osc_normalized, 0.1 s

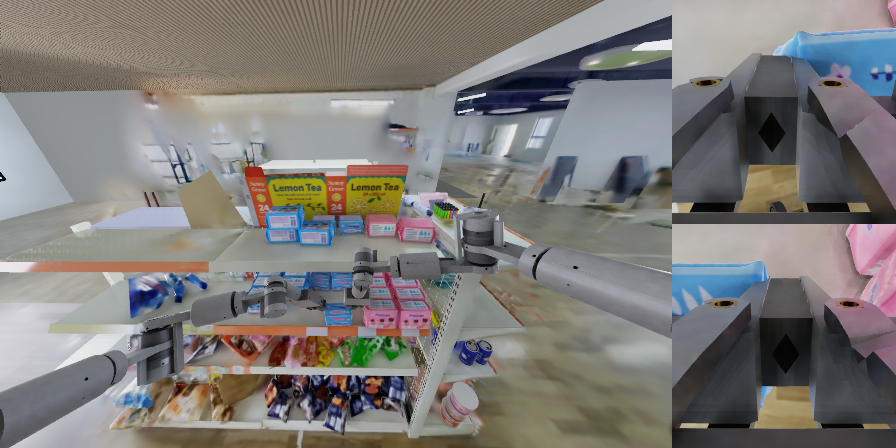R 685 -58 103, 48 3 -88, 1 -100 -3, 0. L 684 74 95, 43 -37 -82, -16 -93 33, 0. Base. Camera 96 -1 792, 90 2 -44, 1 -100 -1

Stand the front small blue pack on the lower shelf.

[0.011, 0.000, -0.001, 0.000, 0.000, 0.000, 1.00, 0.010, 0.000, -0.001, 0.000, 0.000, 0.000, 1.00, 0.000, 0.000, 0.000]
